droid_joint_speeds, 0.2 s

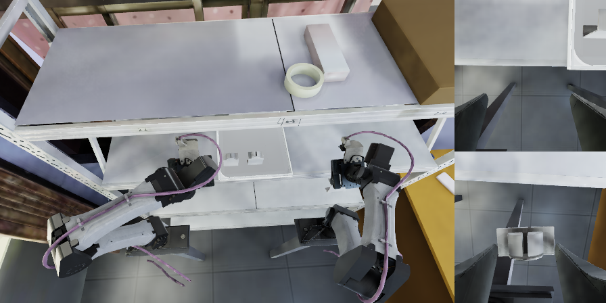R joints -28 44 33 -52 -15 -28, 158 -366 84, 51 1 -86, 6 -100 2, 60. L joints -59 60 50 -52 -36 -51, 183 161 149, 70 -1 -72, 1 -100 3, 86. Camera -120 50 884, 47 -1 -88, -5 -100 -2

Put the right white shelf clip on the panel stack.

[0.91, -0.20, 0.26, -0.30, 0.41, 0.77, 0.78, 0.21, -0.33, -0.14, -0.07, 0.09, 0.23, 0.00]
